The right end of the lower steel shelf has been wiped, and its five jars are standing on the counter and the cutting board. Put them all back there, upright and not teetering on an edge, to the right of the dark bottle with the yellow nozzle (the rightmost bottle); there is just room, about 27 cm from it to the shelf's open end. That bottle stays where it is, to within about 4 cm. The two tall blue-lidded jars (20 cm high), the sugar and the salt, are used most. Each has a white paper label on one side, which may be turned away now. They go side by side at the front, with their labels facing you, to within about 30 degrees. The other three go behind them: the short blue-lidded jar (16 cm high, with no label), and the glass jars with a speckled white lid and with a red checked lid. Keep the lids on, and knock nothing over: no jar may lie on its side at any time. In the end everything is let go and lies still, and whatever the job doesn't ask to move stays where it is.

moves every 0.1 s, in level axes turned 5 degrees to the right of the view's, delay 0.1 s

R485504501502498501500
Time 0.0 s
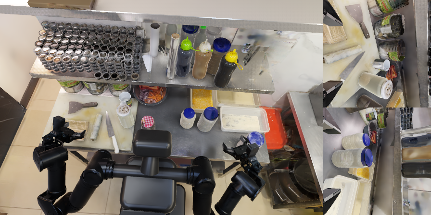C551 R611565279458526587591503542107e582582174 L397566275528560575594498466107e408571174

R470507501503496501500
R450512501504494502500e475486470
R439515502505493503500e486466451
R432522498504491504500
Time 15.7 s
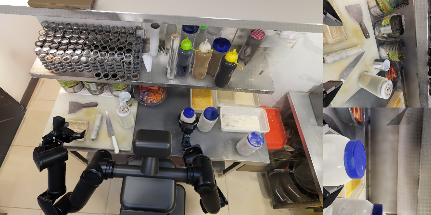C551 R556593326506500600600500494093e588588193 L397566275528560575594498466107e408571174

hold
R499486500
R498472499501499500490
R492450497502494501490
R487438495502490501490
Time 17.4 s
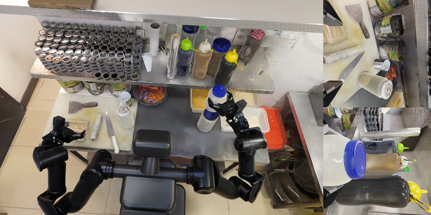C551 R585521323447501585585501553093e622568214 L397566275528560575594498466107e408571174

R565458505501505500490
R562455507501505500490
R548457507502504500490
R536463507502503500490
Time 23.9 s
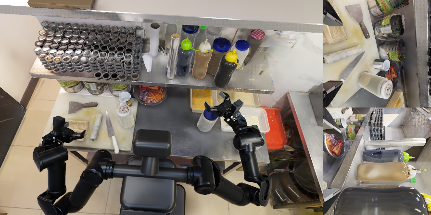C551 R573531323433500574574499567107e627561206 L397566275528560575594498466107e408571174

R435530484499491501500
R435529484499492501500e487518506
R435529485500491501500e485520510
R434526485500491501500
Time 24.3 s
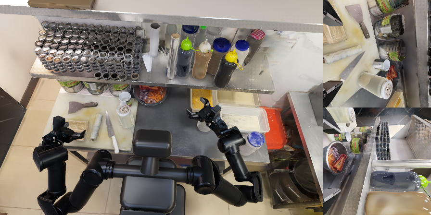C551 R548544317426501567567499574107e623567207 L397566275528560575594498466107e408571174

R435527486500491501500
R434526485500490501500
R436528487500490501500
R438530490500490501500e468527518
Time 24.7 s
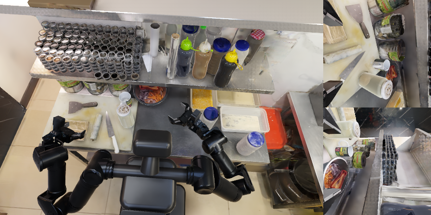C551 R522556312418501557557499582107e616575212 L397566275528560575594498466107e408571174

R438532490499490501500e463527517
R437532490499490501500
R438533489499490501500
R439535489499490501500
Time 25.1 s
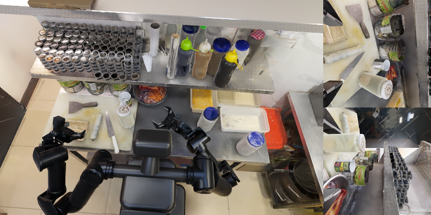C551 R498569307411500546546499589107e603584219 L397566275528560575594498466107e408571174

R442535489499490500500
R445535490500491500500
R455524496500494500500e464512509
R463516500499496500500e468509508
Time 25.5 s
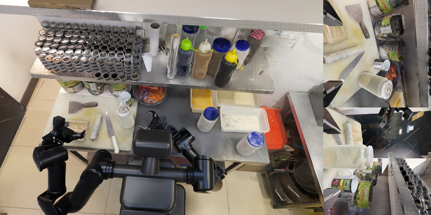C551 R476582303406500534534499594107e590589224 L397566275528560575594498466107e408571174

R480505503
R493502502
hold
R501501501
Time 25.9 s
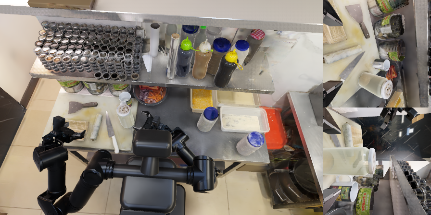C551 R469584303405500532532500595107e583591226 L397566275528560575594498466107e408571174

R501502501
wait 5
R487500504
R473500508
R466498509
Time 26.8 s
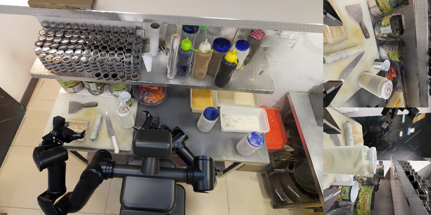C551 R466585304405501532532500595107e581592227 L397566275528560575594498466107e408571174

R468498509
R470498509e482496522
R471498509e485494524
R472498509
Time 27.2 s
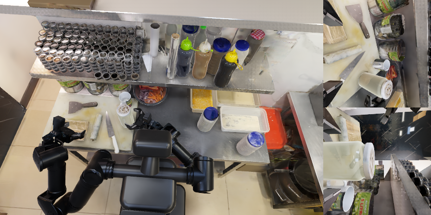C551 R454585308405500532532500595107e571591234 L397566275528560575594498466107e408571174

R472497509
R482498505500500501468
R492498502500500501468e503494516
R498500500500500500475e509494514
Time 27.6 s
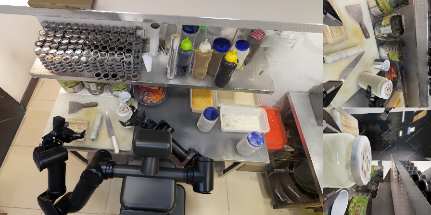C551 R446584311405499532532501595095e565590240 L397566275528560575594498466107e408571174

R499501500501500498485
R500501500500500499485
R500501500500500500484
hold
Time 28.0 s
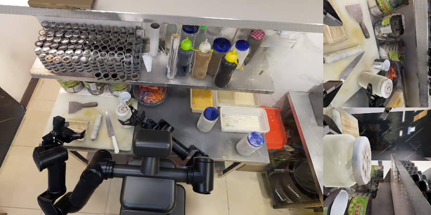C551 R445584311405500532532500595091e567589243 L397566275528560575594498466107e408571174

hold
R502487500
R505474500
R524462501501502501490
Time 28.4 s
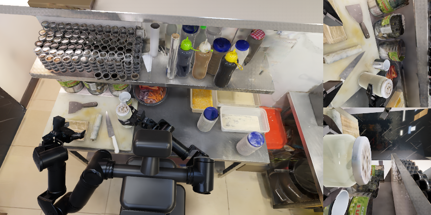C551 R446584311405502532532501595091e569588243 L397566275528560575594498466107e408571174

R541453503503504502490e537494504
R554454505503505502490e545492500
R559455504503505501490
R562454504502506501490
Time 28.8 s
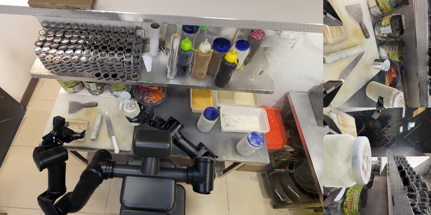C551 R463570312407502537537501593091e582586243 L397566275528560575594498466107e408571174

R563456503502506501490
R564459503502507501490
R565461503502507501490e533492478
R566464502503507501490e530492474
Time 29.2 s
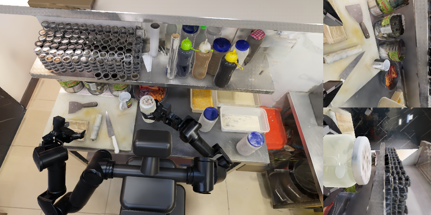C551 R488556314411502545545501589091e599582238 L397566275528560575594498466107e408571174

R567465502502508502490
R567468502502509500490
R567468502502509500490
R567467502502509500490
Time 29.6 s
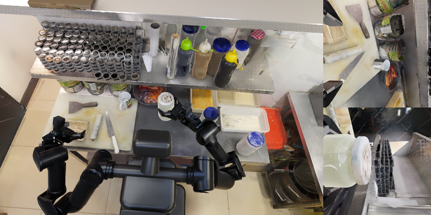C551 R514543315416501554554502584091e611577228 L397566275528560575594498466107e408571174

R567468502502509500490e519487474
R567468502502509499490e514490476
R567467501502509500490
R567466501502510500490
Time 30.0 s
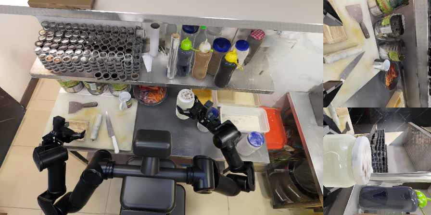C551 R540532315422501563563501578091e619571218 L397566275528560575594498466107e408571174

R568468502502511500490
R569468503502512500490
R569468502501512500490
R569467502501512500490
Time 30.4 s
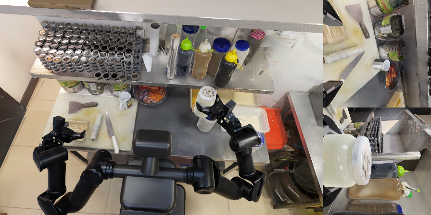C551 R566521316432501573573501568091e623567213 L397566275528560575594498466107e408571174

R569466503502512500490
R569466505502512500490
R568466506502512500490
R564463513502512500490
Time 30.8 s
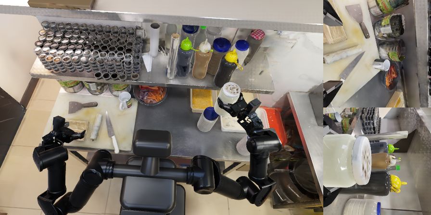C551 R593510317445502583583501555091e628560212 L397566275528560575594498466107e408571174

R560462519502513501490
R545466522502511500490
R533471522502509500490
R515482513502504500490
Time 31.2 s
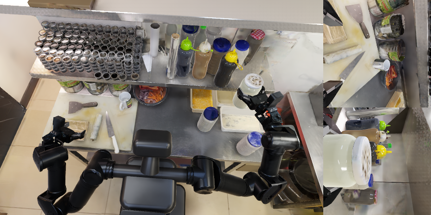C551 R615499325459502591591501541091e633550215 L397566275528560575594498466107e408571174

R505490504
R500494500
R500494499
R500494499
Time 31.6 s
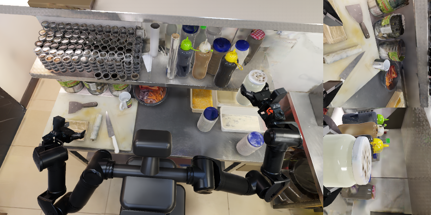C551 R617497328461501592592500539091e635547217 L397566275528560575594498466107e408571174

R500494499
R500495499
R500497499
R500498499
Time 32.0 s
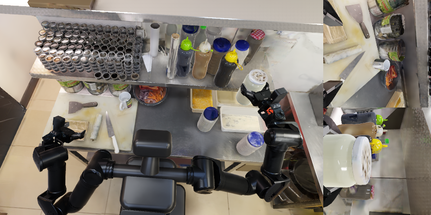C551 R617496327461500592592500539091e635547217 L397566275528560575594498466107e408571174

hold
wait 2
R508499513500503500490
R515497525500505500490
R524499540499508500490
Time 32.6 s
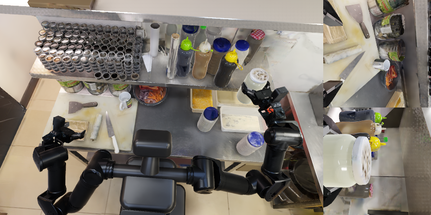C551 R619494330464499593593500536091e635545218 L397566275528560575594498466107e408571174

R530499550499510500490
R533501555498511499490
R533501556498511499490
R534501556499512499490
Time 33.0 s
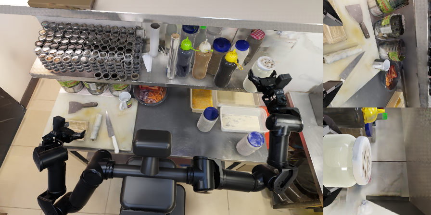C551 R630493350476499597597501524091e638529223 L397566275528560575594498466107e408571174

R537504556498513498490
R541511556496514496490
R537521561494513494490
R529529560494510497490
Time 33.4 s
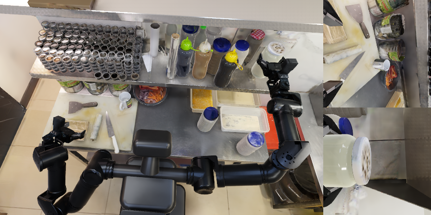C551 R645489371493496600600502507090e634498232 L397566275528560575594498466107e408571174

R527528557496510497490
R518527542497507498490
R511525528497505498490
R507521514498503499490
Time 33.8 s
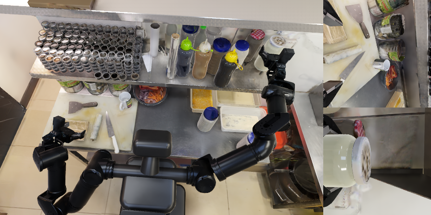C551 R654496390505499600600501495090e623494253 L397566275528560575594498466107e408571174

R504517506
R502512502500500500517
R502506500500500500517
R503504499499501500515
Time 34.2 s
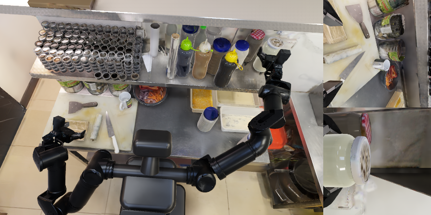C551 R655500393506499600600500494097e621497257 L397566275528560575594498466107e408571174

R503507499498501500505
R501507500
R501508500
R501508500
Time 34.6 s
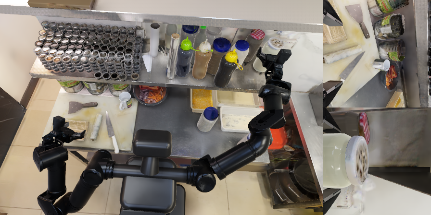C551 R655500392507499600600500493107e621497257 L397566275528560575594498466107e408571174

R501506500
R501504500
R500503500
hold
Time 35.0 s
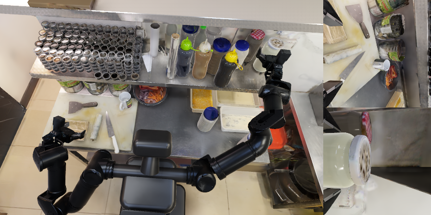C551 R655501392507500600600500493107e622497256 L397566275528560575594498466107e408571174

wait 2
R499500486
R498499471
R500495461502499501500
R499494458502497501500
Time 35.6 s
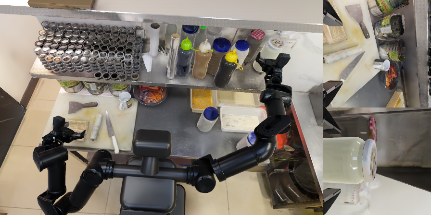C551 R655504386507502600600499493107e627497248 L397566275528560575594498466107e408571174

R501507450502495502500
R502515443502492502500
R501517446502491503500
R500502463505494504500
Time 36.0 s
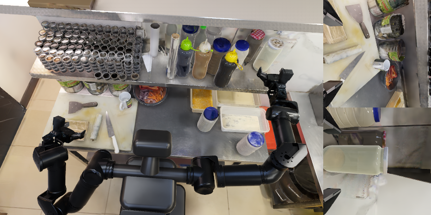C551 R656513366499506600600496501107e637510228 L397566275528560575594498466107e408571174

R501499456508494506500e495588477
R503510443506492505500e489569467
R508530435501492502500
R509535435500492502500
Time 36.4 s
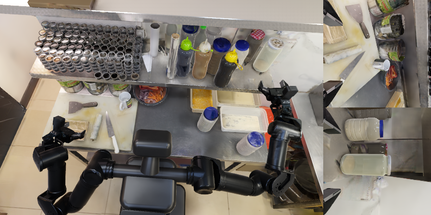C551 R656517347487500599599499513107e636541216 L397566275528560575594498466107e408571174

R508532435500492501500
R508534436500493501500
R507533436500493501500
R507533436500492500500
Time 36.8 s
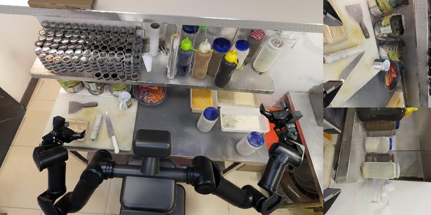C551 R657530321474500597597500526107e629555200 L397566275528560575594498466107e408571174

R508533437499492500500
R508534438499493500500
R510535437499493501500e479512474
R510538438499493501500e480512479
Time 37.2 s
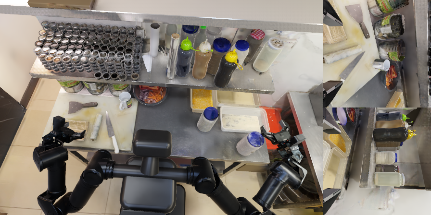C551 R658543296460500592592499540107e622561186 L397566275528560575594498466107e408571174

R511538440500494501500
R510544446500495501500
R509550451500496501500
R507557463500497501500
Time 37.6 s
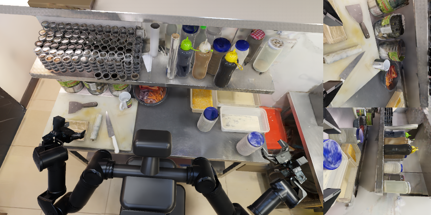C551 R660559273450501587587499550107e615565180 L397566275528560575594498466107e408571174

R507561474
R501547492500500502500
R496532505
R496513507e501501503
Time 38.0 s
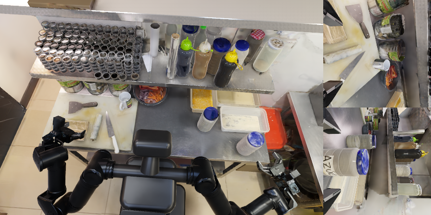C551 R661580265448501586586500552107e612570182 L397566275528560575594498466107e408571174

R499504503e502497499
R501502499
hold
hold
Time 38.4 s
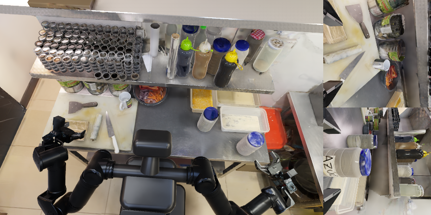C551 R660582266448500585585500552107e612570183 L397566275528560575594498466107e408571174

hold
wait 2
R494500513
R487500526
R480498531
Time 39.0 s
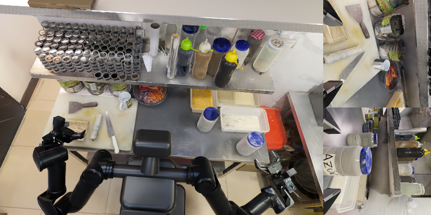C551 R660582269449501586586500551107e612570183 L397566275528560575594498466107e408571174

R480498530
R481498528
R481498528
R482498526
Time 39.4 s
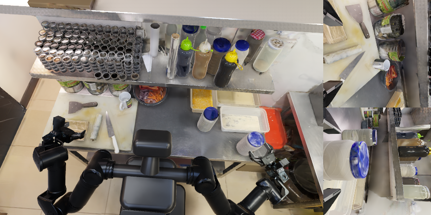C551 R653582280449501586586500551107e611572185 L397566275528560575594498466107e408571174

R482498526
R488498517501499500475
R493497507501499500475
R497498502500499500481
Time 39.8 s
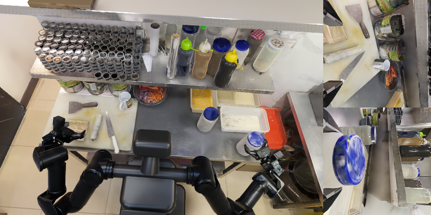C551 R648582288449500586586500551100e610574187 L397566275528560575594498466107e408571174

R498498501500499500485
R498498501501499500485
R498498501501499500485
R499499501
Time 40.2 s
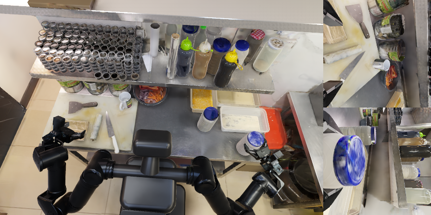C551 R648582288448500585585500552098e610574187 L397566275528560575594498466107e408571174

hold
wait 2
R501487501500501500490
R501474502
R501458507501506498490
